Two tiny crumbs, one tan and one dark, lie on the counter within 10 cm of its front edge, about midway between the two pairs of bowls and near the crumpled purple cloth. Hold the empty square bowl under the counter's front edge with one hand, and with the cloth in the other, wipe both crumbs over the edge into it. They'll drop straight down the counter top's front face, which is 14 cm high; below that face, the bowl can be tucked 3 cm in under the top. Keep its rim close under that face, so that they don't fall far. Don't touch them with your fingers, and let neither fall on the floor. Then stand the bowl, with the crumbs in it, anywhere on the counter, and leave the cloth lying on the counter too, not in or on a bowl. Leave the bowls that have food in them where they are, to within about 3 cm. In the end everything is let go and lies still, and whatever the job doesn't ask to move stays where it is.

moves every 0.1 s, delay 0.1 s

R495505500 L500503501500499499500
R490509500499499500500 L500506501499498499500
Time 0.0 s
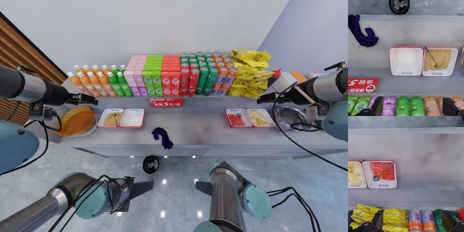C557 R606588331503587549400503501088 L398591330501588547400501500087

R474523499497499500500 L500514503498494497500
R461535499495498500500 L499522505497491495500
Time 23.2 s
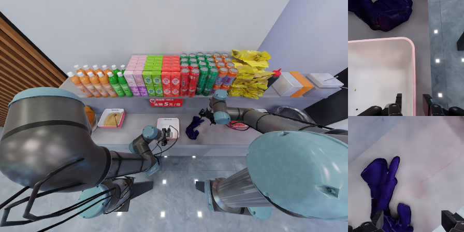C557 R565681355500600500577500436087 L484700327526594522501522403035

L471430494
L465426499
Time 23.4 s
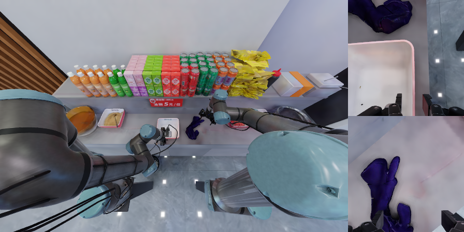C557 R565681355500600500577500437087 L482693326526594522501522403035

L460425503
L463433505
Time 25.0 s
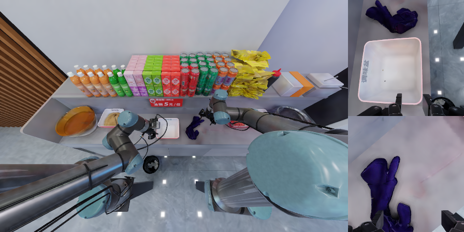C557 R565681355500600500577500437087 L468667327526594522501522403034

hold
hold
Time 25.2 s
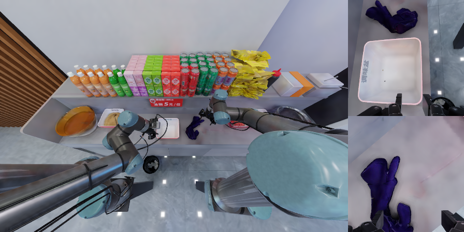C557 R565681355500600500577500437087 L468667327526594522501522403034

hold
hold
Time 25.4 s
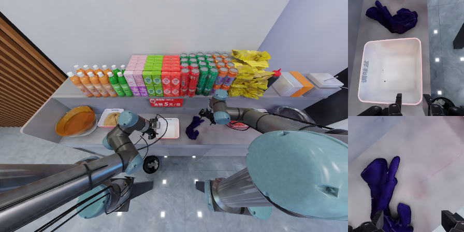C557 R565681355500600500577500437087 L468667327526594522501523403034

hold
hold
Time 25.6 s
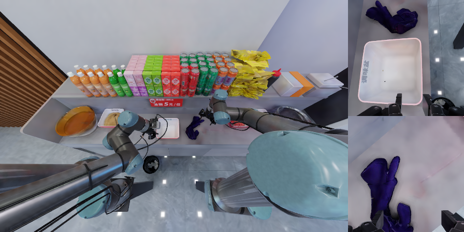C557 R565681355500600500577500437087 L468667327526594522501523403034

hold
hold
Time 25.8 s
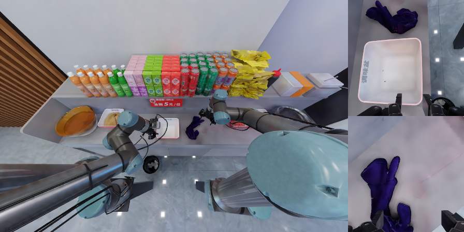C557 R565681355500600500577500437087 L468667327526594522501523403034

hold
hold
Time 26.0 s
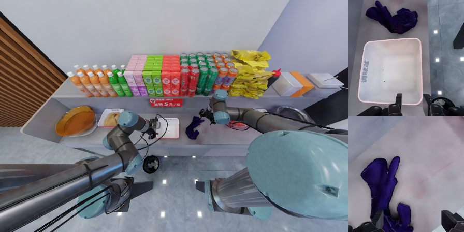C557 R565681355500600500577500437087 L468667327526594522501523403034

done
